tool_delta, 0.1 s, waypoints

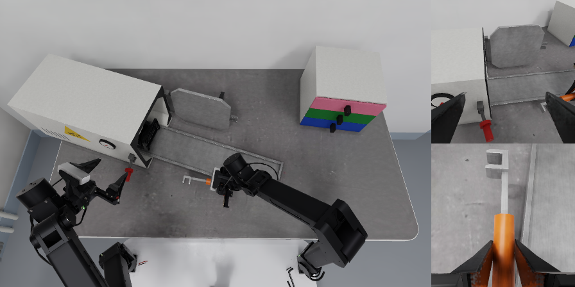R 2 910 268, -56 81 20, 16 -13 98, 22. L -288 672 238, 42 41 81, 89 -2 -46, 87. Camera 982, 0 91 42, 100 0 0

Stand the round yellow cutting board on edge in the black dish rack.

R485483499512500506478 L500500500500500500501
